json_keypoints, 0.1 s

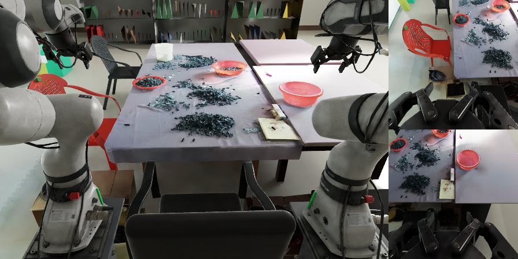R 346 -439 369, 43 3 -90, 5 -100 -1, 89. L 343 467 383, 45 2 -89, 2 -100 -1, 89. Camera -621 18 680, 87 2 -50, 2 -100 0
{"right": {"points": [294.4, -442.2, 477.7, 343.4, -384.2, 369.9, 348.4, -493.3, 368.9]}, "left": {"points": [288.3, 464.8, 489.7, 343.8, 412.1, 382.3, 341.8, 521.3, 383.2]}}

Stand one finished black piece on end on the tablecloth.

{"left": {"points": [300.9, 464.0, 482.4, 352.9, 413.7, 373.7, 351.1, 516.5, 373.9]}}
